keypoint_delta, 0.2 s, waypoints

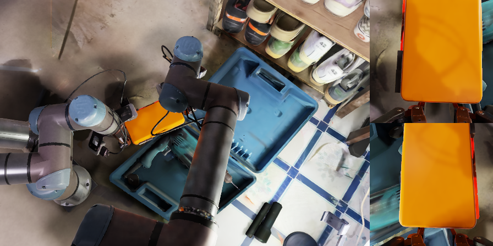R -8 983 344, -6 98 -18, -42 14 90, 37. L -206 992 253, 12 99 6, 43 0 -90, 37. Camera 1129, 0 96 28, 100 0 0

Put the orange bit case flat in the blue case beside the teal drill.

R542488350459501508503500510 L516484454484499486529499488
